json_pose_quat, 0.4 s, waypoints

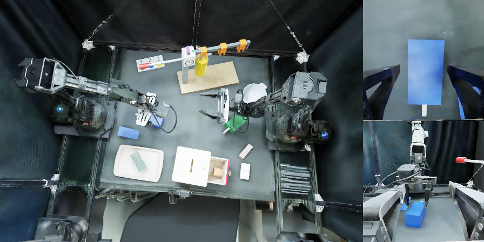R 48 -43 211, -1 95 32, 100 1 1, 64. L 12 171 75, -6 -26 -96, -97 22 0, 64. Camera -275 21 1054, 27 2 -96, 7 -100 0
{"right": {"position": [0.048, -0.043, 0.211], "rotation": [0.575, -0.408, -0.415, -0.575], "gripper": 0.064}, "left": {"position": [0.012, 0.171, 0.075], "rotation": [0.107, 0.617, -0.775, 0.086], "gripper": 0.064}}

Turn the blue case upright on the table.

{"right": {"position": [0.048, -0.043, 0.204], "rotation": [0.571, -0.415, -0.420, -0.571], "gripper": 0.065}, "left": {"gripper": 0.065}}
